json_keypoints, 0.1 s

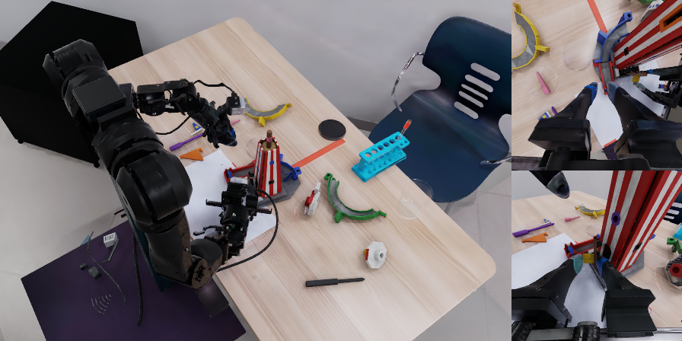R 266 -4 56, 66 70 -28, 73 -69 1, 21. L 299 94 119, 45 -35 -82, -46 -88 12, 16. Camera -98 -572 1094, 33 47 -82, 83 -56 1
{"right": {"points": [186.0, -87.4, 89.5, 250.7, 10.2, 56.0, 280.4, -18.0, 56.3]}, "left": {"points": [244.0, 135.9, 217.8, 290.2, 78.4, 121.3, 306.9, 110.3, 117.1]}}

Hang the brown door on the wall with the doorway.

{"right": {"points": [190.5, -88.1, 89.8, 263.0, 2.2, 57.0, 277.5, -11.6, 57.0]}, "left": {"points": [246.0, 136.1, 216.6, 292.9, 78.6, 120.5, 309.9, 111.1, 116.5]}}
